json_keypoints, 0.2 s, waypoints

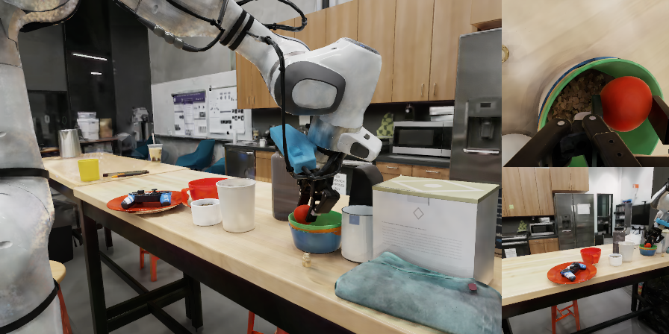R 460 -231 78, 20 37 -91, 64 65 41, 44. Camera -180 -481 282, 85 51 -15, 51 -86 -4
{"arm": {"points": [435.9, -274.9, 187.0, 440.1, -251.3, 65.2, 480.8, -209.9, 91.2]}}

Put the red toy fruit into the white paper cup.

{"arm": {"points": [424.8, -291.5, 239.3, 439.0, -256.8, 124.7, 454.3, -241.0, 133.9]}}
